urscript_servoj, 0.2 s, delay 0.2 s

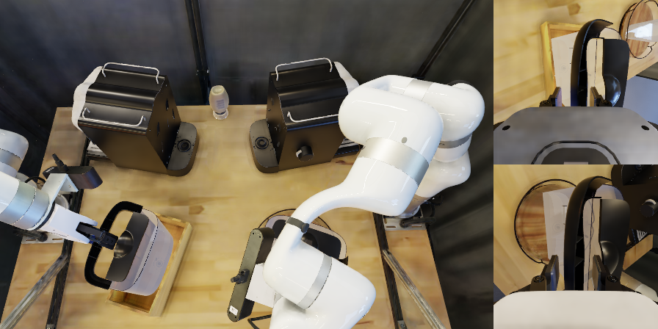R joints 171 -27 -118 89 -30 106 77, -216 -171 259, 47 -18 -86, 81 -30 50, 42. L joints -9 -70 -28 8 -32 46 -81, -145 271 228, -16 -47 -87, -26 -83 50, 42. Camera -327 -55 1004, 43 -1 -90, -4 -100 0
servoj([2.9931, -0.4648, -2.0665, 1.5450, -0.5321, 1.8516, 1.3470]) # right
rq_move(135) # right
servoj([-0.1505, -1.2190, -0.4922, 0.1467, -0.5652, 0.8088, -1.4096]) # left
rq_move(135) # left

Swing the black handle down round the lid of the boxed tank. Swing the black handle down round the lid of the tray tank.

servoj([2.9841, -0.4581, -2.0667, 1.5256, -0.5308, 1.8321, 1.3563]) # right
rq_move(166) # right
servoj([-0.1363, -1.1845, -0.5136, 0.1516, -0.5702, 0.7703, -1.4196]) # left
rq_move(163) # left
